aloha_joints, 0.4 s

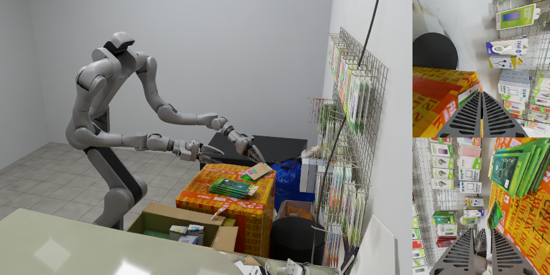R joints -78 2 -19 -115 80 -3 -13, 526 7 106, 92 32 -25, -23 -8 -97, 38. L joints 39 1 -16 -78 -87 41 24, 710 169 43, 82 -38 -43, 40 -17 90, 0. Camera 1057 -1673 855, -32 88 -34, 94 34 0
[0.687, 0.018, -0.285, -1.358, -1.524, 0.707, 0.420, 0.00, -1.365, 0.038, -0.332, -2.011, 1.388, -0.056, -0.226, 0.32]

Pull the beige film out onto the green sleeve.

[0.694, 0.016, -0.279, -1.343, -1.511, 0.695, 0.400, 0.00, -1.365, 0.038, -0.332, -2.011, 1.387, -0.056, -0.226, 0.33]
